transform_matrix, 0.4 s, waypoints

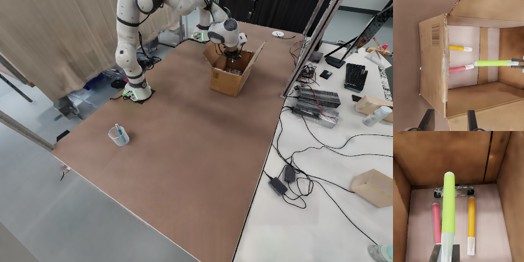R 545 -71 211, 0 54 -84, 100 -3 -2, 14. L 525 222 385, 1 -53 -85, 2 -85 53, 34. Camera 846 -1152 849, -29 50 -82, 87 49 -1
right matrix: 0.040 0.999 0.000 0.545 0.838 -0.034 0.545 -0.071 0.544 -0.022 -0.839 0.211; gripper: 0.014
left matrix: 1.000 0.018 0.011 0.525 0.021 -0.849 -0.528 0.222 0.000 0.528 -0.849 0.385; gripper: 0.034

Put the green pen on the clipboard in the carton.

right matrix: 0.026 0.999 0.021 0.555 0.828 -0.033 0.560 -0.033 0.560 0.003 -0.828 0.113; gripper: 0.000
left gripper: 0.035
